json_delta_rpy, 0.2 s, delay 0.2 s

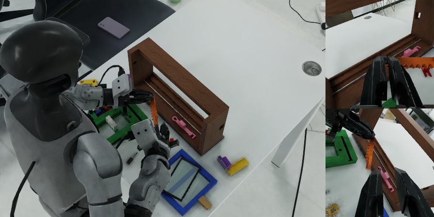R 215 -101 148, 72 60 -34, 68 -54 49, 18. L 281 8 111, 79 -58 -21, -61 -78 -15, 6. Camera -168 -475 1054, 40 38 -84, 69 -72 0

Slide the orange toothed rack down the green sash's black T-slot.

{"right": {"position": {"x": -2.4, "y": 2.5, "z": -6.7}, "rotation": {"roll": 1.5, "pitch": 0.9, "yaw": -0.7}}, "left": {"position": {"x": -0.3, "y": -0.2, "z": -0.4}, "rotation": {"roll": -0.1, "pitch": 0.0, "yaw": 0.2}, "grip": 0.00}}
